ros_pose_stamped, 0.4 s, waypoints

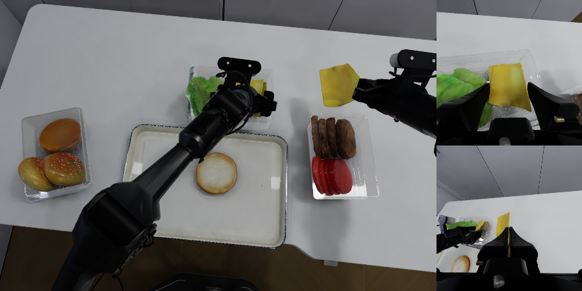R 510 -245 185, 67 34 -66, 19 -94 -29, 1. L 526 -28 54, 55 -20 -81, -14 -98 15, 76. Camera 156 11 759, 33 3 -95, 11 -99 1
right_pose: {position: {x: 0.5096, y: -0.2455, z: 0.1850}, orientation: {x: -0.910, y: -0.032, z: -0.375, w: 0.171}}
right_gripper: {position: 0.0012}
left_pose: {position: {x: 0.5259, y: -0.0284, z: 0.0537}, orientation: {x: 0.950, y: -0.043, z: 0.293, w: 0.094}}
left_gripper: {position: 0.0760}

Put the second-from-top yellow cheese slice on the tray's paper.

right_pose: {position: {x: 0.5097, y: -0.2456, z: 0.1849}, orientation: {x: -0.910, y: -0.032, z: -0.375, w: 0.171}}
right_gripper: {position: 0.0002}
left_pose: {position: {x: 0.5292, y: -0.0287, z: 0.0570}, orientation: {x: 0.948, y: -0.038, z: 0.300, w: 0.101}}
left_gripper: {position: 0.0763}
